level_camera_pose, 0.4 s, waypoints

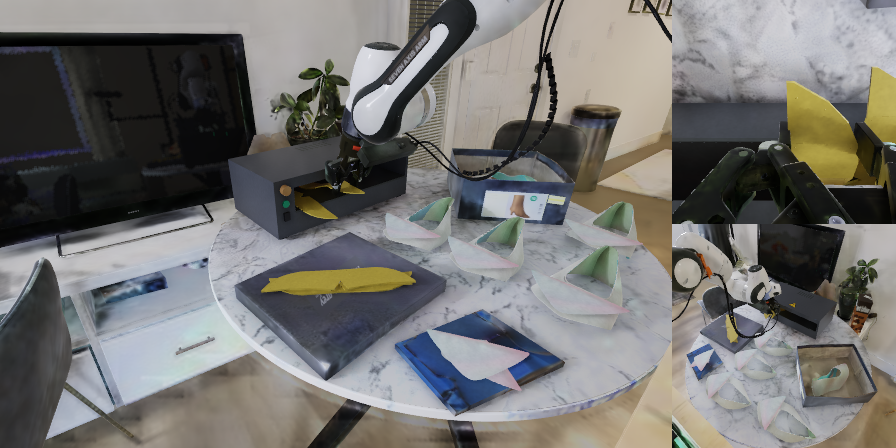R 16 331 849, -20 94 27, -79 1 -61, 51. Camera 445, -1 45 89, 100 2 0
R504583462480594527421501439051

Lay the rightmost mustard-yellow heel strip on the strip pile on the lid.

R514540449483596522421500439011
